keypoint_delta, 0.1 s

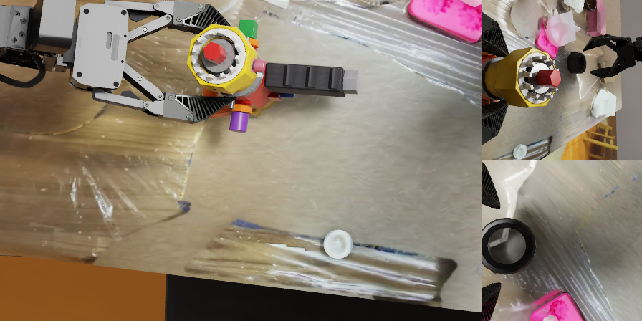R 151 860 189, -21 97 -14, -56 -1 83, 89. L -209 793 165, 86 51 -9, -10 1 -99, 57. Camera 901, -25 96 9, 97 25 0

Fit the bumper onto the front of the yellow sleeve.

R497512499501499495497499503 L500500500504500541496500459
